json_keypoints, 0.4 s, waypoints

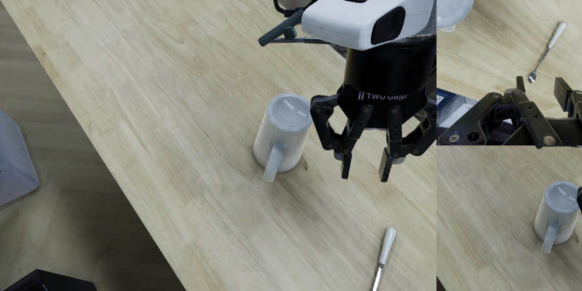R 556 70 167, 24 40 -88, -61 77 19, 39. Camera 791 70 535, -30 -34 -89, -75 66 0
{"arm": {"points": [527.5, 21.7, 273.0, 574.0, 46.9, 161.3, 538.1, 92.7, 172.4]}}

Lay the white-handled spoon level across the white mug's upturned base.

{"arm": {"points": [549.9, 142.1, 213.0, 567.6, 127.2, 92.4, 547.2, 175.0, 94.8]}}
